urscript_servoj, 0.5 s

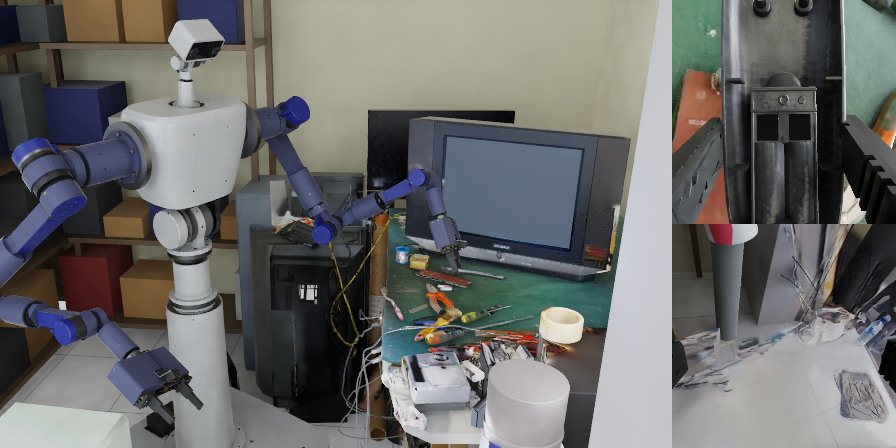R joints -127 67 108 -137 24 34 -11, 397 -417 53, 89 3 -46, 16 -95 26, 82. L joints 53 82 -100 -90 -21 94 -9, 535 536 64, 50 -23 -83, 15 -92 35, 44. Base. Camera 1307 -1142 864, -55 76 -34, 81 59 0
servoj([-2.2142, 1.1673, 1.8842, -2.3871, 0.4108, 0.5930, -0.1863]) # right
rq_move(0) # right
servoj([0.9281, 1.4361, -1.7466, -1.5772, -0.3648, 1.6399, -0.1540]) # left
rq_move(118) # left
set_base([0.000, 0.000, 0.0000])

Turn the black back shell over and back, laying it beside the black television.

servoj([0.9788, 1.3930, -1.6488, -1.6525, -0.0850, 1.7116, -0.0544]) # left
rq_move(153) # left
